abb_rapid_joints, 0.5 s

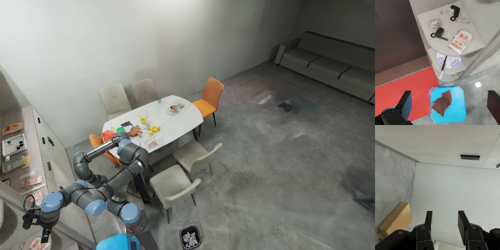R joints -78 -191 -89 56 27 -55, 571 -561 -315, 51 -81 -31, 23 -21 95, 33. L joints -45 -54 -109 -84 70 41, 378 363 426, 50 1 -87, -2 -100 -2, 88. Camera -242 836 1470, -21 -68 -70, -96 29 0
T_ROB_R: MoveAbsJ [-77.6,-191.2,-88.5,56.0,26.6,-55.1], vmax, fine, tool0;
T_ROB_R: g_MoveTo 33.3;
T_ROB_L: MoveAbsJ [-45.5,-53.8,-109.4,-84.1,70.3,40.7], vmax, fine, tool0;
T_ROB_L: g_MoveTo 87.6;

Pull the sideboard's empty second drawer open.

T_ROB_R: MoveAbsJ [-79.2,-182.0,-90.3,73.8,42.5,-76.9], vmax, fine, tool0;
T_ROB_R: g_MoveTo 39.3;
